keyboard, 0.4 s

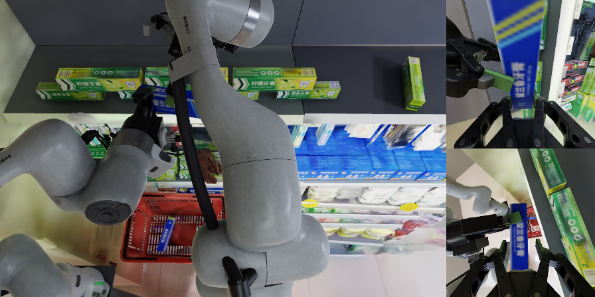R -118 542 479, -46 87 -19, 25 33 91, 70. L -177 561 480, 4 29 96, -1 96 -29, 48. Camera 1175, 0 86 51, 100 0 0

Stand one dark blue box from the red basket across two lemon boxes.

R> w1 x39 L> x40
